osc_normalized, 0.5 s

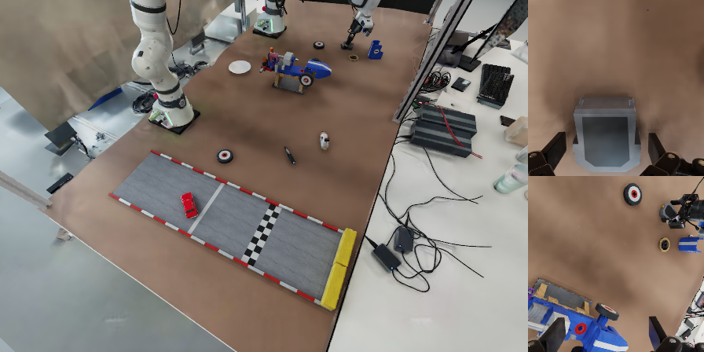R 319 117 351, 39 27 -88, 68 56 48, 88. L 527 560 10, -27 -2 -96, 9 -100 0, 87. Camera 846 -1128 869, -28 48 -83, 87 49 -2

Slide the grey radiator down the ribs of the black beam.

[0.000, 0.000, 0.000, 0.000, 0.000, 0.000, -1.00, 0.000, -0.001, 0.003, 0.000, 0.000, 0.000, -0.91]
